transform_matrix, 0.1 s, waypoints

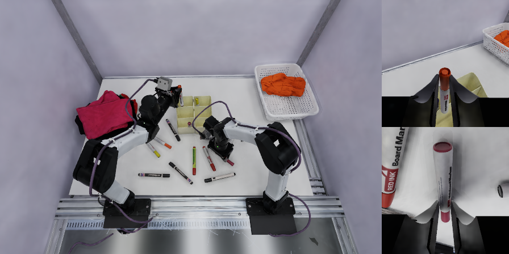R 224 -133 17, -1 -1 -100, 75 -67 0, 15. L 439 81 274, 87 -48 7, -48 -87 6, 14. Camera -160 16 970, 51 1 -86, 0 -100 -2
right matrix: 0.665 0.747 -0.008 0.224 0.746 -0.665 -0.013 -0.133 -0.015 0.003 -1.000 0.017; gripper: 0.015
left matrix: -0.035 -0.485 0.874 0.439 0.089 -0.873 -0.480 0.081 0.995 0.061 0.073 0.274; gripper: 0.014

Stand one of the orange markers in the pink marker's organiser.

right matrix: 0.666 0.746 -0.002 0.225 0.746 -0.666 -0.011 -0.131 -0.009 0.006 -1.000 0.021; gripper: 0.000
left matrix: -0.033 -0.484 0.874 0.438 0.085 -0.873 -0.480 0.082 0.996 0.059 0.070 0.229; gripper: 0.000
